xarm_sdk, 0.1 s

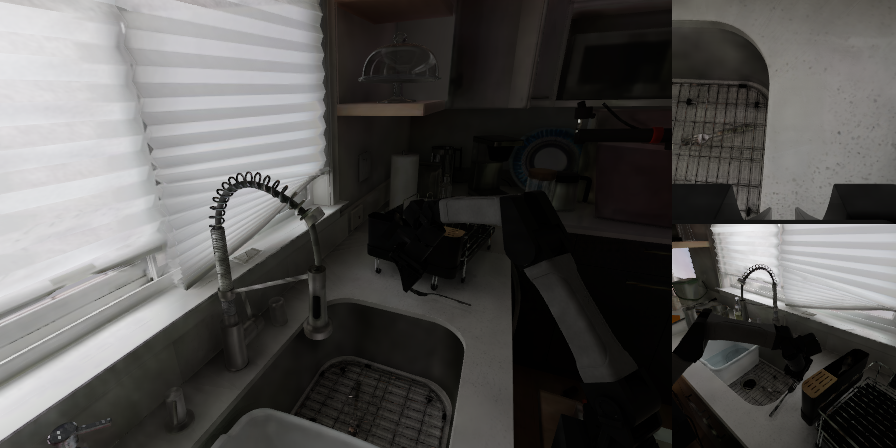R 418 -301 58, 51 8 -86, 6 -100 -6, 18. Camera 239 524 565, 40 -84 -36, -90 -42 -2
arm.set_servo_cartesian([418.3, -301.0, 57.7, -176.2, -30.9, 1.3])
arm.set_gripper_position(204)

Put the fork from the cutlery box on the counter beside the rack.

arm.set_servo_cartesian([424.2, -309.0, 42.9, -178.9, -30.3, 4.1])
arm.set_gripper_position(6)
